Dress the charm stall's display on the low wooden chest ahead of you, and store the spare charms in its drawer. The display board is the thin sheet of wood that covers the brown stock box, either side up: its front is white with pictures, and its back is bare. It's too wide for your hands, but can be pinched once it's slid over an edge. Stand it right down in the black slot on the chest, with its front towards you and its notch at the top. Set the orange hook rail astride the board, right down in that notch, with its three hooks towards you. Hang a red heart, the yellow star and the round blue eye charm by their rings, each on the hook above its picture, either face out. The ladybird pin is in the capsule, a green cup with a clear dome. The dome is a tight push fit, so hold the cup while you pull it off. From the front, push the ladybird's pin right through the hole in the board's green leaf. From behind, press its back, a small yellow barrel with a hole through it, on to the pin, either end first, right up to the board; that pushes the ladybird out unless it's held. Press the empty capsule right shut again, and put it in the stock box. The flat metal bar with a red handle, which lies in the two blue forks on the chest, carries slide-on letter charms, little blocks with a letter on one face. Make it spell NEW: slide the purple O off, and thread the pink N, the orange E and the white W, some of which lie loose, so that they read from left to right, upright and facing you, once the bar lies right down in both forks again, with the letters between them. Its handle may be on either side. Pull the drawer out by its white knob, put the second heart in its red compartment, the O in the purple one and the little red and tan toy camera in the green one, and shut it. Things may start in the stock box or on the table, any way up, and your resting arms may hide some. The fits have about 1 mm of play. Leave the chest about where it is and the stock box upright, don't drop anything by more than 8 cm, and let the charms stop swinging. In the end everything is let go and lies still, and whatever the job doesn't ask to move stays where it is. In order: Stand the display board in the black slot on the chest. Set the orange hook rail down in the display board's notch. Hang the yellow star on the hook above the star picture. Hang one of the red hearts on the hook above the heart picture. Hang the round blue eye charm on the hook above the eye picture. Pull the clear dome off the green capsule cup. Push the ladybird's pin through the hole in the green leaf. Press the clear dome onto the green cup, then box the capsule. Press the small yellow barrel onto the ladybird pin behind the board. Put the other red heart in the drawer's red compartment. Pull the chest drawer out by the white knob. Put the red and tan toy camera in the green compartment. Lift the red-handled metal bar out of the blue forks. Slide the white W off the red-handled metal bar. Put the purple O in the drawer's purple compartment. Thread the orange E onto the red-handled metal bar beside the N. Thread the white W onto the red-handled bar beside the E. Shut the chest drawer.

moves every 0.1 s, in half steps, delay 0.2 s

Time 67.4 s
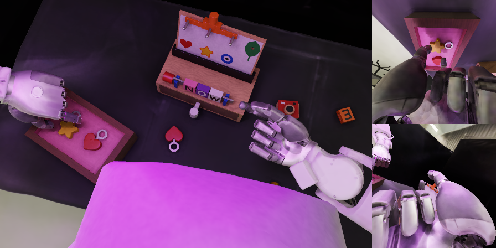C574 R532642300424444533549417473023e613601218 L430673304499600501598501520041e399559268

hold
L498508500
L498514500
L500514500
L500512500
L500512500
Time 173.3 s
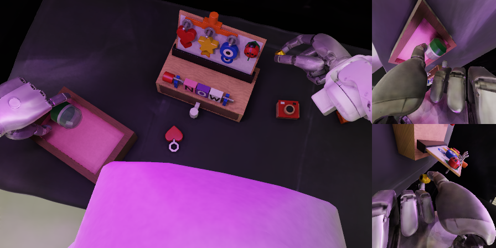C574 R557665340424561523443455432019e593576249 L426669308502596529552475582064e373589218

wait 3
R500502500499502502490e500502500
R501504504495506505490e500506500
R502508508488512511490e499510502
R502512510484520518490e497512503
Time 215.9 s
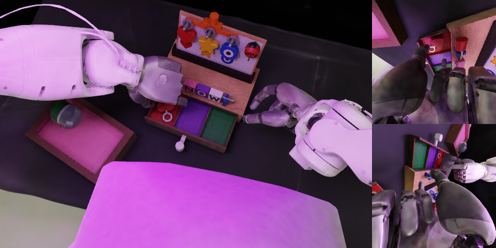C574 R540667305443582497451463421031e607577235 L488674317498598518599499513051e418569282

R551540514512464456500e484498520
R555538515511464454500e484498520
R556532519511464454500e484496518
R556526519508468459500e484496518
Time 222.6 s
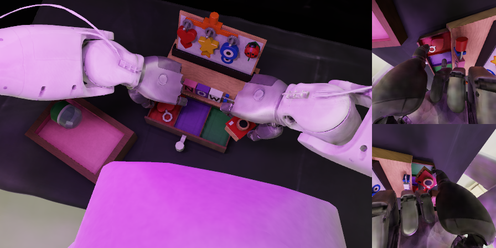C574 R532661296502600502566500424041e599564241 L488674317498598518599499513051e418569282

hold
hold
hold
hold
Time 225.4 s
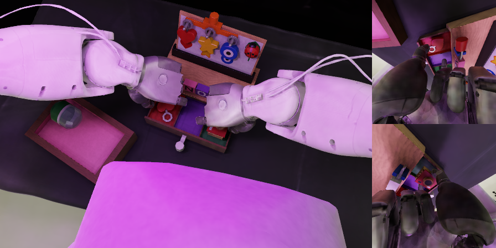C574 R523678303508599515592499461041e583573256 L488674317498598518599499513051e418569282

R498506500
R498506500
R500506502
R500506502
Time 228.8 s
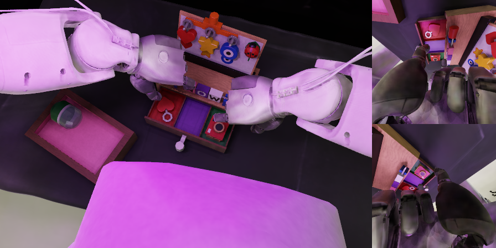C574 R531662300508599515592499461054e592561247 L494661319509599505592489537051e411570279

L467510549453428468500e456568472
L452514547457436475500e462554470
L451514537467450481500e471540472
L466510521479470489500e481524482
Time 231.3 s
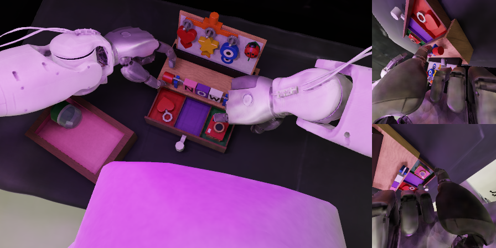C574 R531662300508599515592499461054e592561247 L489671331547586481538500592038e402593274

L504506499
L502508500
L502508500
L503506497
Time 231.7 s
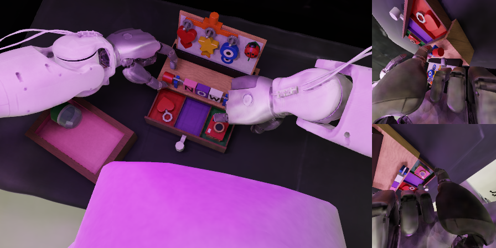C574 R531662300508599515592499461054e592561247 L490673331547586481538500592038e403594274

L503506497
L503506497
L504504499
hold
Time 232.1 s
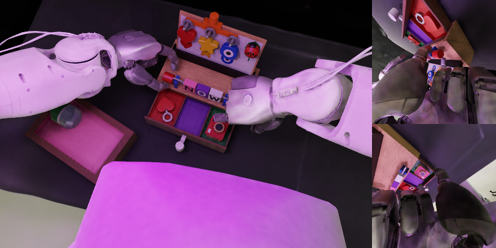C574 R531662300508599515592499461054e592561247 L491674330547586481538500592038e404594274

hold
hold
hold
L500502500500500502462
L500502500500500502462
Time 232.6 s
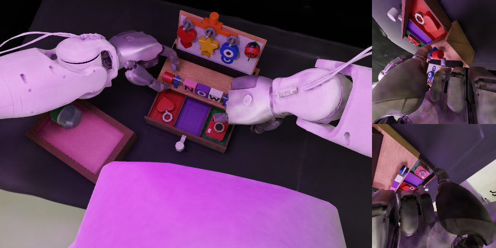C574 R531662300508599515592499461054e592561247 L491674330547586481538500592038e404594274

L500500498500500500485
L500500500500500500485
L500500500500500500485
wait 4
L500464500
L500428500
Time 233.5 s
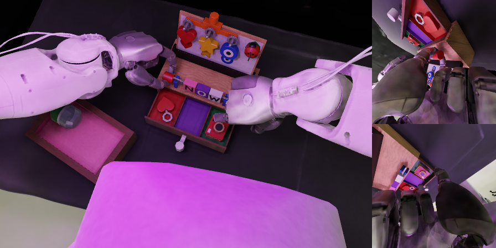C574 R531662300508599515592499461054e592561247 L491674330546587481538500592018e403593274

L485420508
L470424513
L482456509
L495490503
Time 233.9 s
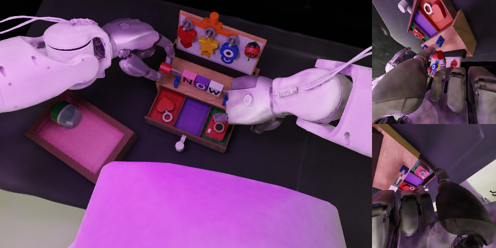C574 R531662300508599515592499461054e592561247 L489661331546587481539500592018e400589272

hold
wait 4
R486498501501504504500e500504502
R449488502497516513500e501514504
R410476501489532523500e500528510
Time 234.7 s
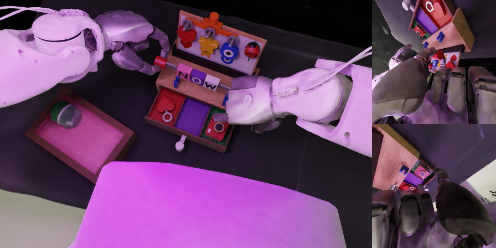C574 R530662300506599515591500460054e592563248 L487657331546587481538500592018e398587271

R385466499482542529500e499540513
R381456492477546530500e501548512
R389448482470544528500e500550510
R405448474464538523500e500550508
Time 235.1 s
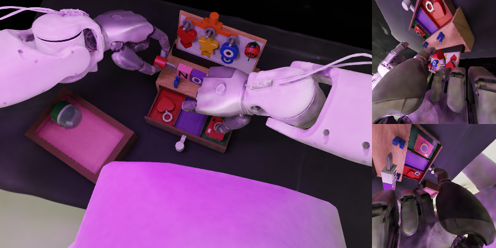C574 R507654300489599504574511434054e592569249 L487657331546587481538500592018e398587271

R427452470467530518500e499544504
R450460471472520513500e500532502
R473476482483512506500e500520502
R490492494494504501500e500508500
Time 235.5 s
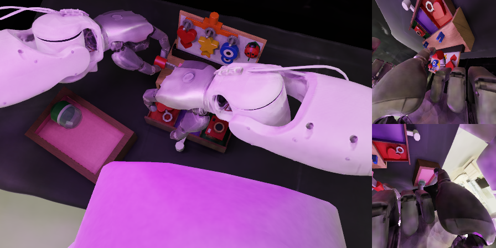C574 R491644294473595484555502417054e592578251 L487657331546587481538500592018e398587271

hold
hold
hold
hold
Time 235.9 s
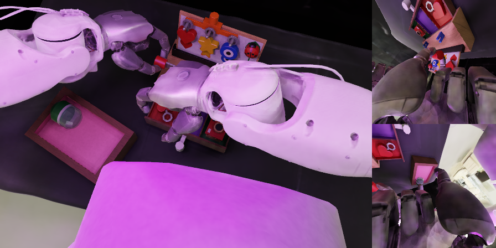C574 R490643293472594482554500416054e592580251 L487657331546587481538500592018e397587271

L500500498e500498500
L497504488494498501490e500494500
L495508479486496501490e498488500
L490512467478496503490e498482500
L486516458472494505490e498478499
L480518451468492504490e495474497
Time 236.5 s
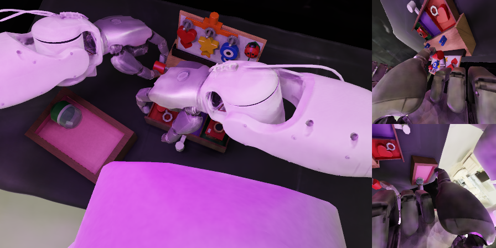C574 R489643293472594482554500416054e592580251 L486659327546585473536510593018e397584270

L474518443462488505490e495470495
L468516438458486506490e494466493
L464512435456484507490e492464492
L460510429452480506490e491462488
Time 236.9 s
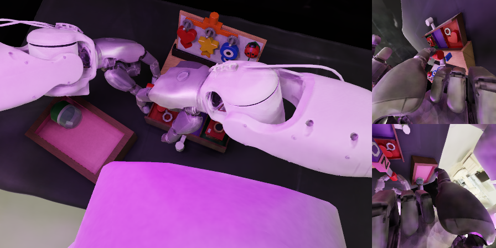C574 R489643293472594482554500416054e592580251 L481663316546577456529534590018e396579270

L457506426450476504490e490462486
L456500428450472504490e489462482
L457492432450470504490e487464479
L461486433451470500490e488466478
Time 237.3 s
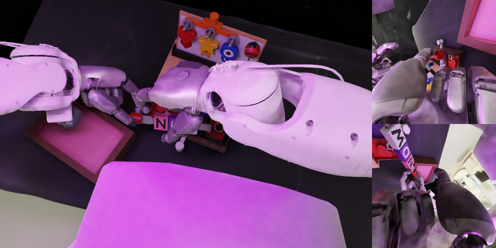C574 R489643293472594482554500416054e592580251 L473665300552559438513566574018e395572267

L466482438452468497490e488468476
L473476447454466497490e488472476
L476474452455466494490e488474476
L480474460459468493490e488478476
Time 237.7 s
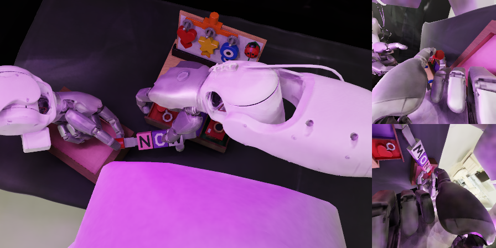C574 R489643293472594482554500416054e592580251 L464661284571531436497591541018e392564262

L486472468463470493490e490480478
L489474474469472491490e491484480
L491478482475476492490e491488482
L495482487480480493490e494490485
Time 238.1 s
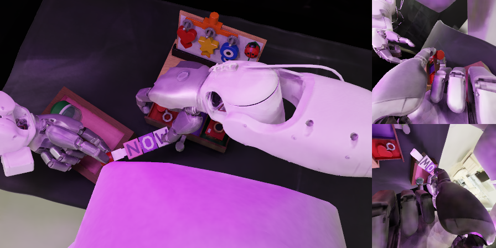C574 R489643293472594482554500416054e592580251 L461656277584512447496599516018e390560258

L496486491484484494490e495492489
L497492495491492496490e496496493
L499496496e499498496
hold
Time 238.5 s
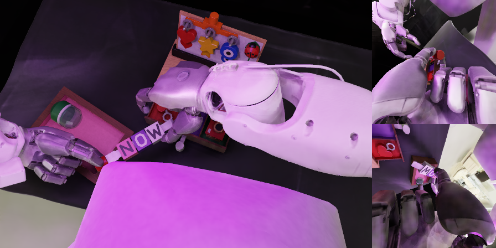C574 R489643293472594482554500416054e592580251 L460652275591501458500600502018e388558255

hold
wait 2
R498508499500502500495
R497514497500502500495
R497514497
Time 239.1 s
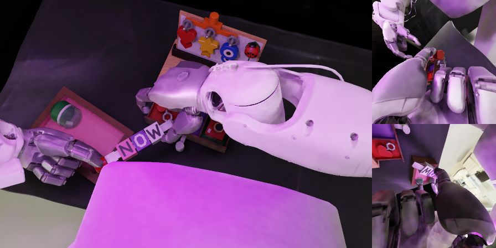C574 R489644293472594482553500415053e592580251 L460652275591500459501600501018e388558255

R497512497
R497512497500502498500
R498510499
R498508499
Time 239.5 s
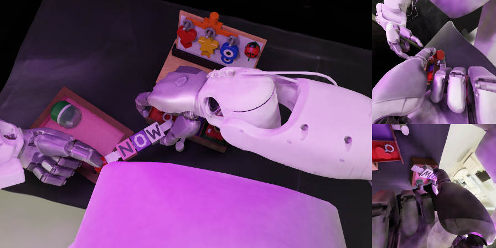C574 R489646292472594482553499415051e591581251 L460652275591500459501600501018e388558254

R498508499
R498508499
R500508500
R500506500
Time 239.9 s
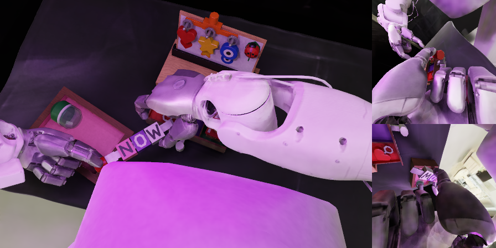C574 R488648292473594482553499415051e590582252 L460652275591500459501600501018e388558254

R498506500500502500500
R498506500
R500506498
R500506498
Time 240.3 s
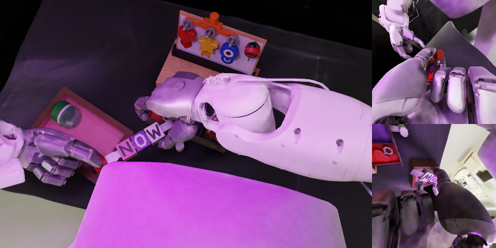C574 R488649292473594482552499415051e590583252 L460652275591500459501600501018e388558254

R498506500
R498506500
R500508500500502498500
R500508500
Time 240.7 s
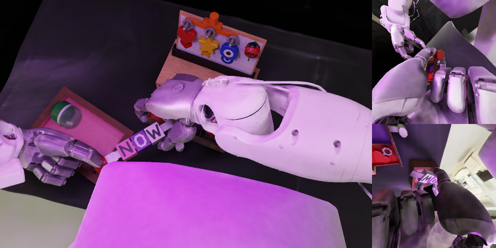C574 R487651291472594481552498415051e590583252 L460652275591500459501600501018e388558254

R498504499
hold
hold
hold
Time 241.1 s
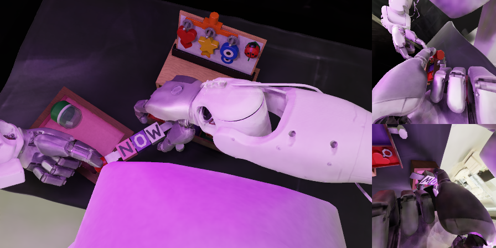C574 R487652291473595481551498414051e589584252 L460652275591500459501600501018e388558254

hold
R500500502500500500460
R500500500500500500460
R500500500500500500471
R500500500500500500471
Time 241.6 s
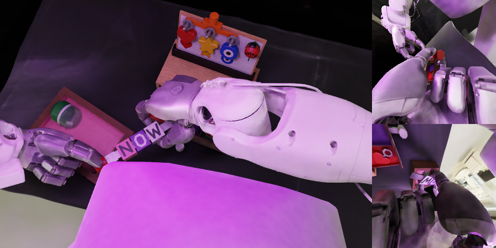C574 R487652291473595481551498414031e589584252 L460652275591500459501600501018e388558254

R500500500500500500471
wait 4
R512500505
R522500513
R525500517
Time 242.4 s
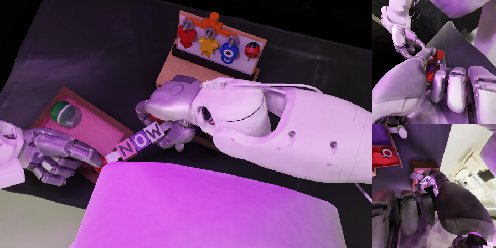C574 R488651291473594481551498414031e590584252 L460652275591500459501600501018e388558254

R519500512
R519500512
R521500511
R521500511
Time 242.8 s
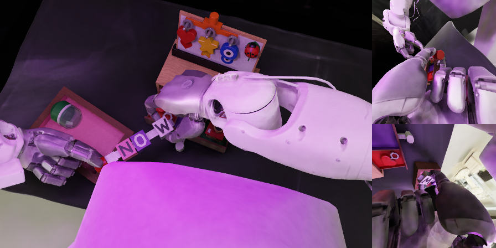C574 R492651294473594481551498414031e592583251 L460652275591500459501600501018e388558254

R519500512
R517500510
R515500509
R512500507
